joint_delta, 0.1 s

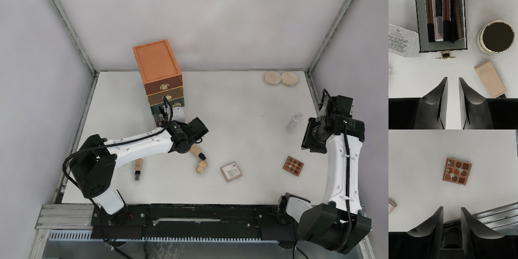R joints -19 63 64 -67 0 0, 202 -374 196, 40 -14 -91, -33 -94 0, 23. L joints -53 95 65 -44 -42 -61, 270 100 109, 66 23 -72, 27 -96 -6, 14. Camera -171 12 940, 51 2 -86, 1 -100 -1

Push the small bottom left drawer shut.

R500500500500500500499 L447497371629429400498
